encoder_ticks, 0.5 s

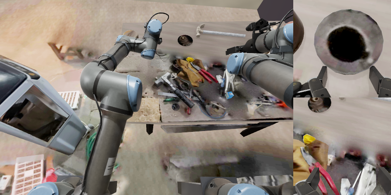R joints -93 -105 -109 -22 98 -11, 656 -457 204, 56 11 -82, 16 -99 -2, 88. L joints -106 -158 -43 -40 102 -20, 915 -21 19, 52 6 -85, 12 -99 0, 66. Camera 74 -7 778, 48 1 -88, 1 -100 -1
990,858,804,1797,3165,1927,88,842,250,1564,1594,3210,1816,66

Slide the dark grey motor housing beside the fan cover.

990,858,804,1797,3165,1927,87,847,241,1576,1597,3208,1821,66
